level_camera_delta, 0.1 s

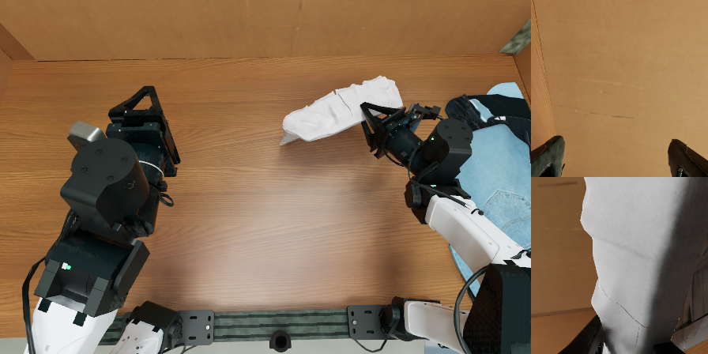R 210 576 366, -56 16 81, 6 99 -15, 19. L -165 406 261, -4 22 97, 0 -97 22, 59. Camera 801, 0 94 35, 100 0 0

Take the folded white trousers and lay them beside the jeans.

R511568464485499497481 L500500500500500500501
